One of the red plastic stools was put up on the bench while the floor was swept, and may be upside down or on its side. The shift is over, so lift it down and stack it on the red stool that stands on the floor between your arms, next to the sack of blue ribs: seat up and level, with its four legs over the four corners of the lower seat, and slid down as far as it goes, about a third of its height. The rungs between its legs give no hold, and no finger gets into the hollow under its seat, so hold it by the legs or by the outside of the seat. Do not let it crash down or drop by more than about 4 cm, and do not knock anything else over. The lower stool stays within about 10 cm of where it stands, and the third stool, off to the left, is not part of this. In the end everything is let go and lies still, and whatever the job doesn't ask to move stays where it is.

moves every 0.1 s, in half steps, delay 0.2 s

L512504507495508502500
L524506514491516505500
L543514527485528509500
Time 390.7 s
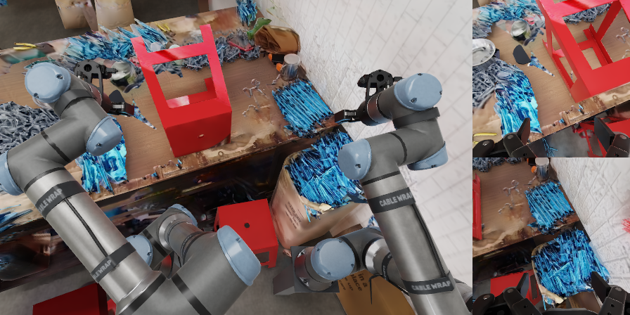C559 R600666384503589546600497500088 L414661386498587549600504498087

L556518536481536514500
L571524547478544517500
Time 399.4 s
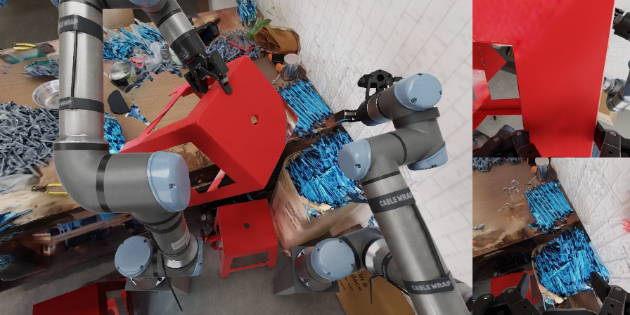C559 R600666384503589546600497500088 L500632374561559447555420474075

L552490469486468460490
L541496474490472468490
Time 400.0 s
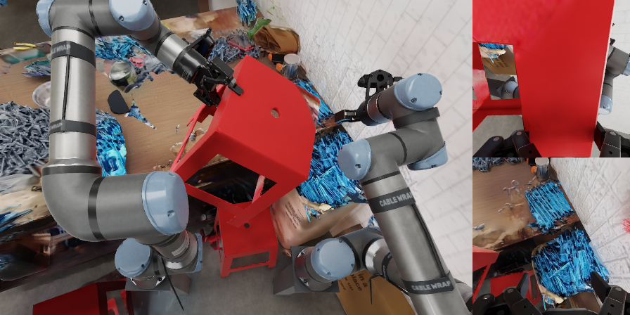C559 R600666384503589546600497500088 L508630369580539456539408489075

L504496495
L503496497
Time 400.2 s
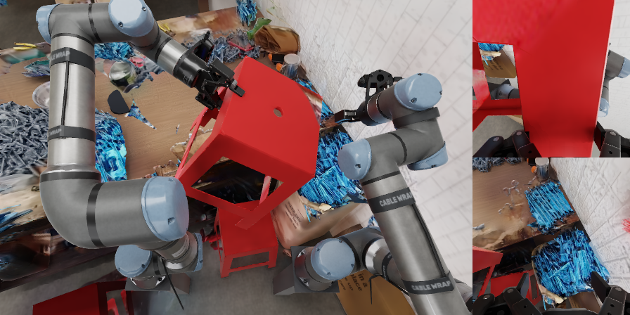C559 R600666384503589546600497500088 L509631368583536458536407491075

L502496496
L501496498
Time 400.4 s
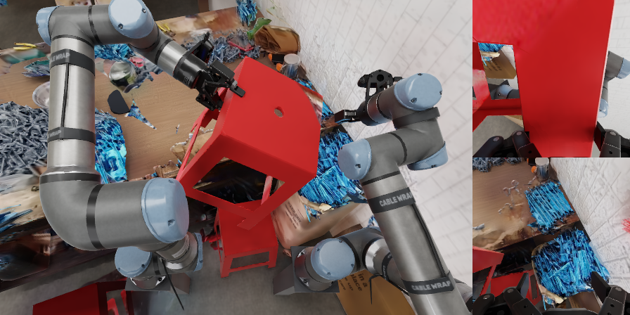C559 R600666384503589546600497500088 L510631368583536458535407491075

hold
hold
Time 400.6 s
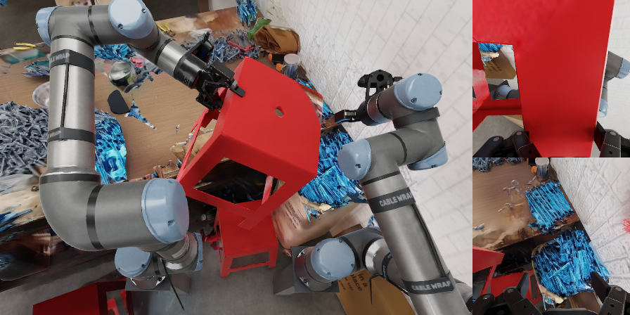C559 R600666384503589546600497500088 L510630368584535458535407491075

hold
hold
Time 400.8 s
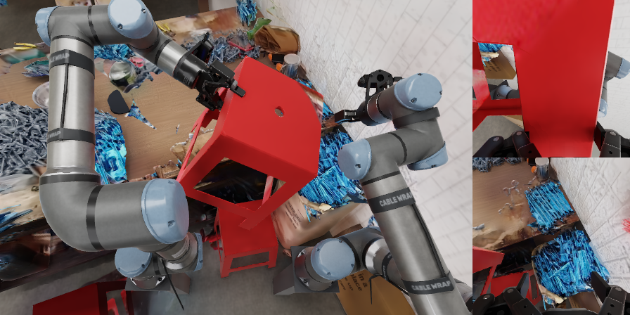C559 R600666384503589546600497500088 L510630368584535458535407491075

L507504494498494495490
L512508488498488490490
L521518476496478483490
L525526467496470479490
L526544452497458477490
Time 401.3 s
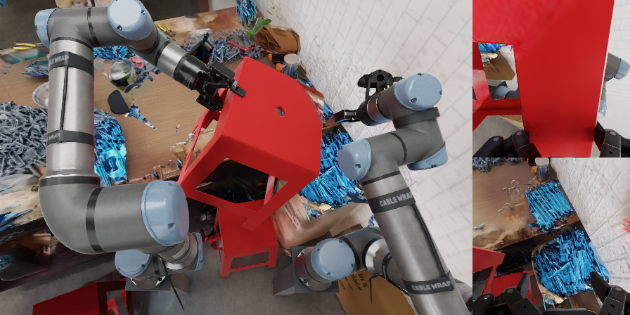C559 R600666384503589546600497500088 L510630367585534460533406492075

L524558441498450478490
L518580430499444480490
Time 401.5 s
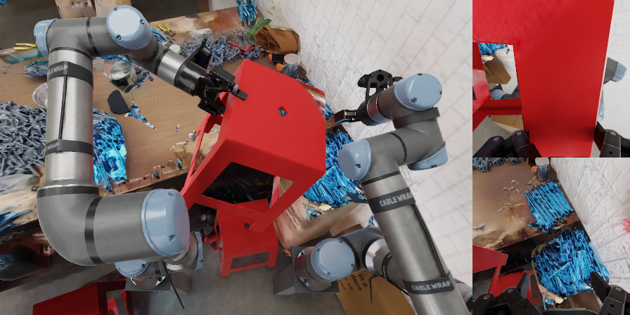C559 R600666384503589546600497500088 L512631365589530465530405495075

L513598421501440483490
L504622417501440487490
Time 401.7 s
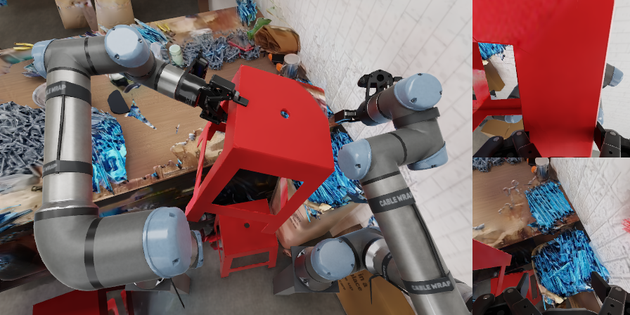C559 R600666384503589546600497500088 L513634362593525474526403498075

L498640417501442492490
L488658424501450492490
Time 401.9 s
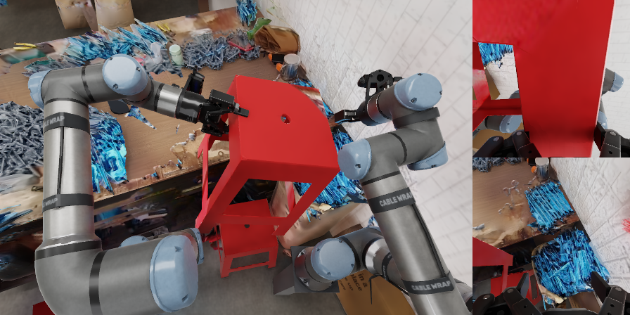C559 R600666384503589546600497500088 L514641356597521488521402502075

L481668431500458494490
L475678446501470492490
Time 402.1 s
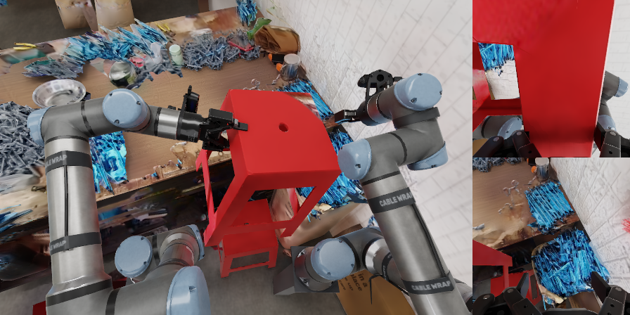C559 R600666384503589546600497500088 L514649350598519500519402504075

L472682458502480490490
L468682472503492488490
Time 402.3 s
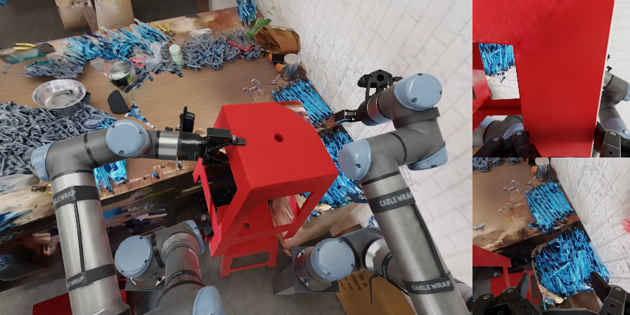C559 R600666384503589546600497500088 L513657347598518507518402505075

L468682484504502484490
L466682493505510483490
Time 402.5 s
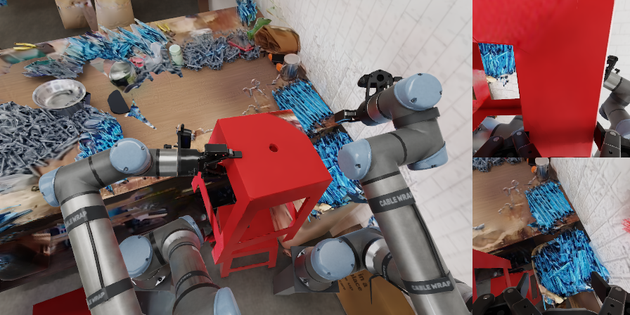C559 R600666384503589546600497500088 L511668345598517512516401505075

L465682501506516481490
L467682506506520481490
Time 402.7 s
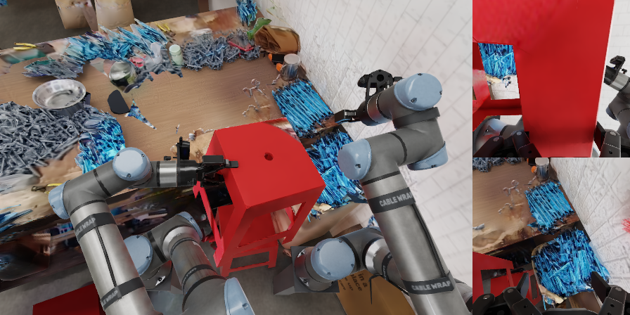C559 R600666384503589546600497500088 L509678344598514512513401505075

L470682509505522483490
L475684509504522484490
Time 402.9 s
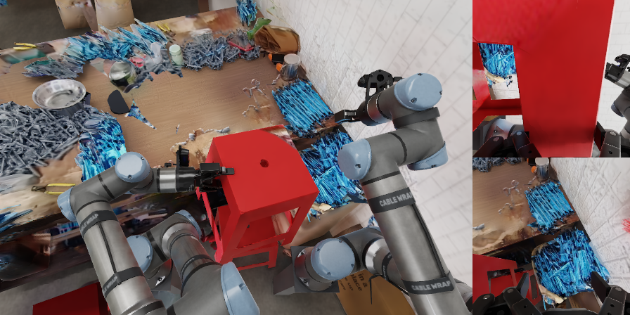C559 R600666384503589546600497500088 L507689344599510510510401503075

L480686507504522484490
L486684503503518488490
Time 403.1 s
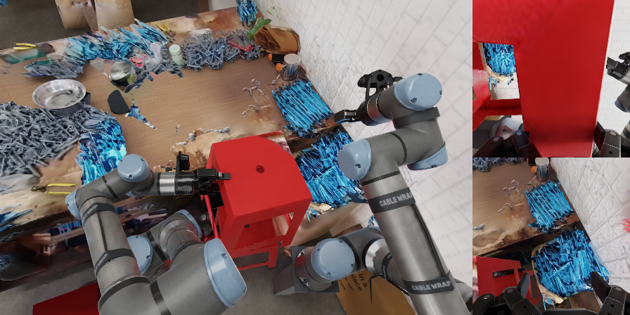C559 R600666384503589546600497500088 L504700345600506505506400501075

L492682499501514492490
L497672497500508494490
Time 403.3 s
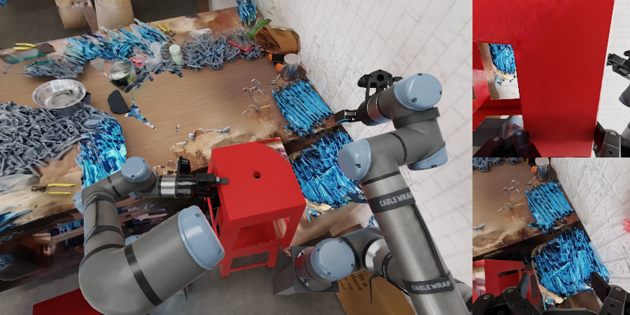C559 R600666384503589546600497500088 L503711346600503501503400500075

L500662494500506496490
L503648493
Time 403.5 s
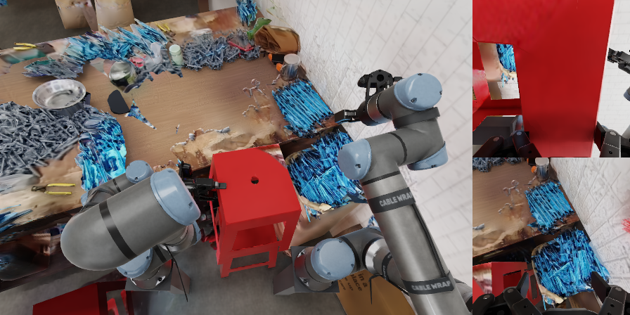C559 R600666384503589546600497500088 L502722347600501498501400500075

L504638491
L504630491
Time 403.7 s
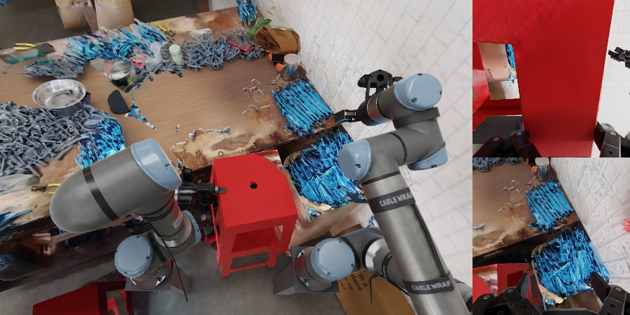C559 R600666384503589546600497500088 L501732347600500497500400499075

L504622491
L503616493
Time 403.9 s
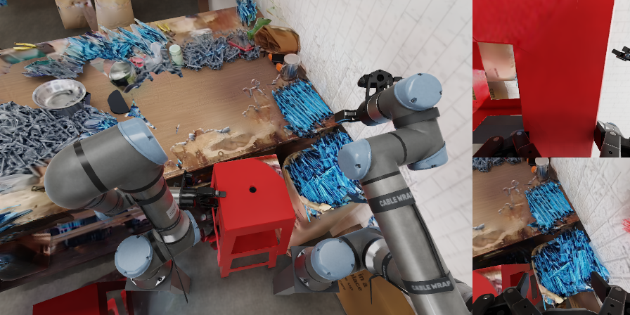C559 R600666384503589546600497500088 L501740347600500497500400499075

L503612493
L505606493
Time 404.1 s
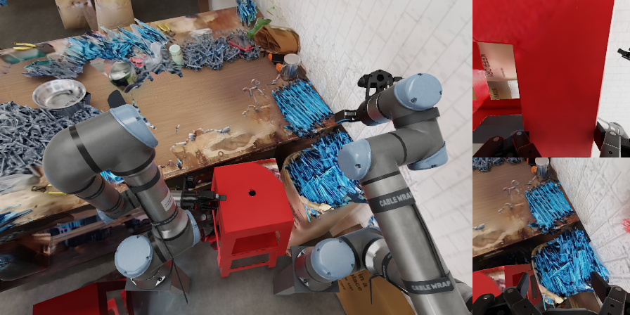C559 R600666384503589546600497500088 L501748347600500497500400499075

L503602493
L505592493
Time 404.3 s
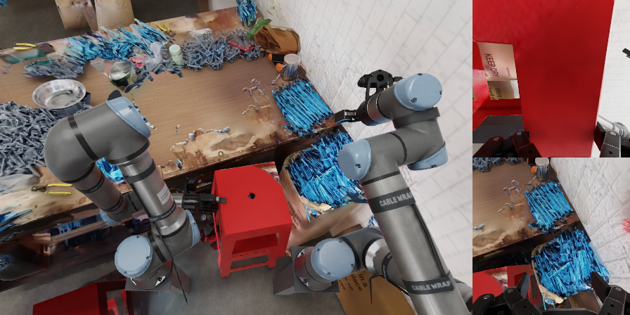C559 R600666384503589546600497500088 L501755347600500496500400500075

L502582494
L502570494
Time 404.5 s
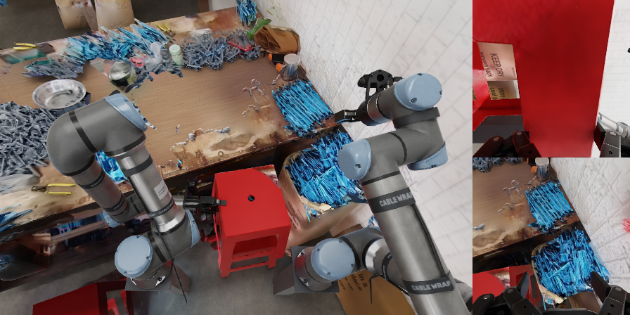C559 R600666384503589546600497500088 L502761347600500496500400500075

L502560494
L502548494
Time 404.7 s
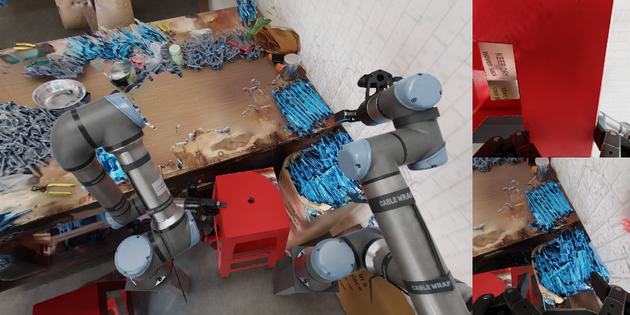C559 R600666384503589546600497500088 L502766347600500496500400500075

L502540494
L502528496
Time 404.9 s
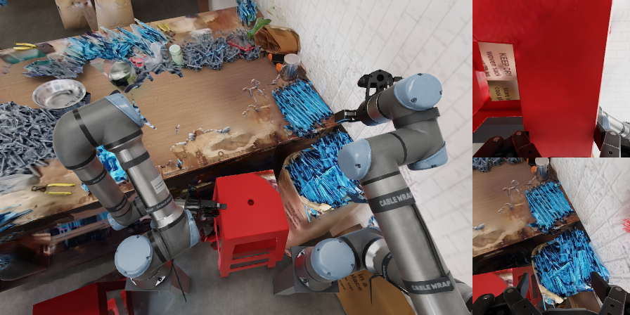C559 R600666384503589546600497500088 L502770347600500496500400500075

L502518496
L502514496500500500514
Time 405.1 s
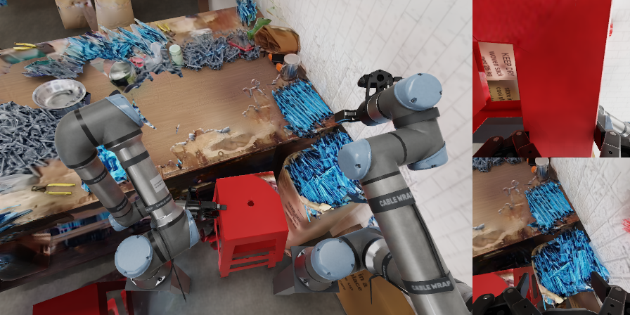C559 R600666384503589546600497500088 L502772347600500496500400500075

L502512496500500500513
L502512496500500500513
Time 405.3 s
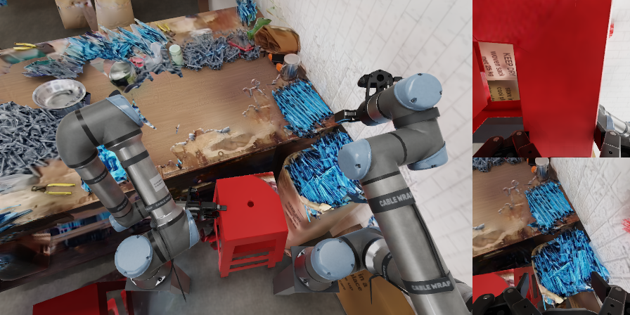C559 R600666384503589546600497500088 L502774347600500496500400500075

L502512496500500500513
L502510496500500500513
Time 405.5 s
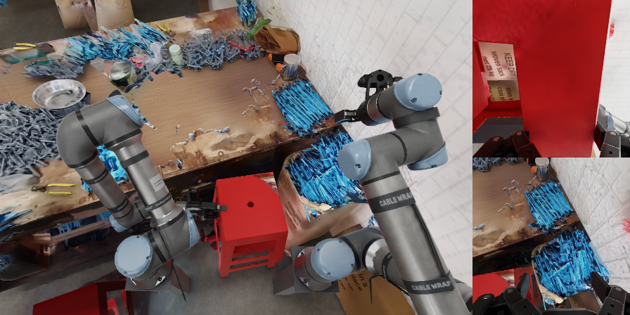C559 R600666384503589546600497500088 L502774347600500496500400499075

L502506496
L502504496
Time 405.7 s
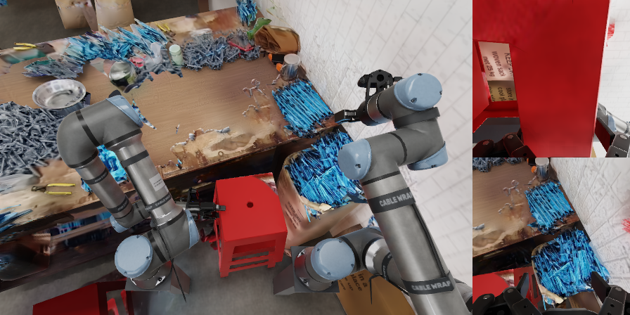C559 R600666384503589546600497500088 L502775347600500496500400499087

hold
hold
